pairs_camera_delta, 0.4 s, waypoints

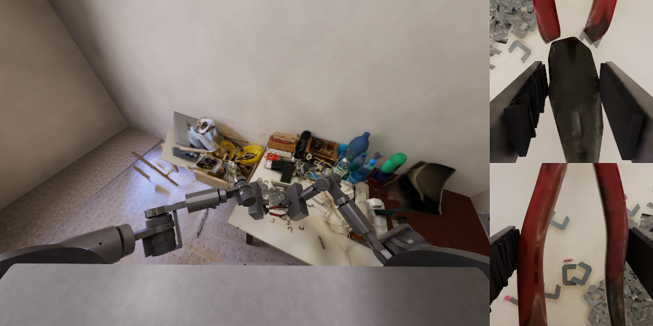R 197 259 901, -43 57 70, 2 -77 64, 63. L 105 256 905, 42 59 69, -2 77 -64, 31. Base. Camera 953, 0 -64 -77

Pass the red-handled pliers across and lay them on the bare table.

R: position x=+0 y=+0 z=+0 rotation rx=+0.0 ry=+0.3 rz=+0.1 grip=+19 | L: position x=+0 y=+0 z=+0 rotation rx=-0.5 ry=-0.2 rz=-0.4 grip=-31 | base forward=+0 left=+0 turn_left=+0.0
